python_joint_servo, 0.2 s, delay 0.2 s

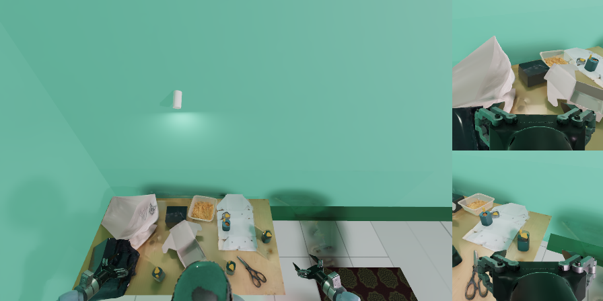R joints -107 63 85 113 24 -23 -56, 301 -458 269, 76 30 -57, 37 -93 1, 104. L joints 104 -62 -84 -114 -22 25 59, 306 449 267, 75 -32 -58, -39 -92 -1, 104. Camera -43 -38 1427, 70 -2 -72, -1 -100 2
right.servo_j([-1.869, 1.093, 1.484, 1.978, 0.416, -0.402, -0.985])
right.gripper.move(0.104)
left.servo_j([1.822, -1.082, -1.474, -1.983, -0.389, 0.439, 1.023])
left.gripper.move(0.104)

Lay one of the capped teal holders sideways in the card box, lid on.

right.servo_j([-1.822, 1.103, 1.387, 1.993, 0.374, -0.431, -0.896])
right.gripper.move(0.086)
left.servo_j([1.813, -1.071, -1.450, -1.992, -0.403, 0.492, 1.024])
